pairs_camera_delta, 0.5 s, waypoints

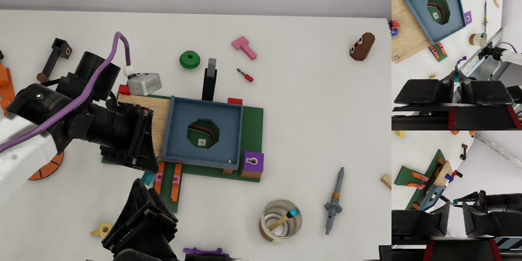R -92 108 699, -47 -52 71, -49 -51 -70, 35. L -80 59 716, 61 26 75, 75 13 -65, 12. Camera 863, 4 -44 -90

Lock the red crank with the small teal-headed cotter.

R: position x=+15 y=+2 z=-8 rotation rx=+0.9 ry=+1.1 rz=+1.4 grip=+2 | L: position x=-2 y=-1 z=+1 rotation rx=+0.4 ry=-0.7 rz=+0.0 grip=-12
